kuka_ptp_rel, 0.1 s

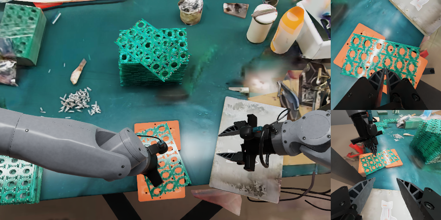R joints 15 -28 -60 -99 56 -15 35, 335 -162 125, 5 73 -68, 100 -7 0, 50. L joints 20 -53 23 -116 -105 36 45, 278 16 43, 18 -22 -96, -77 -63 0, 3. Camera 101 -39 858, 40 5 -92, 12 -99 0

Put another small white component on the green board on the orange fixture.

R: GRIP(49.8)
L: PTP_REL {A1 0.23, A2 -0.29, A3 0.09, A4 0.45, A5 0.25, A6 -0.13, A7 -0.23}
L: GRIP(0.0)
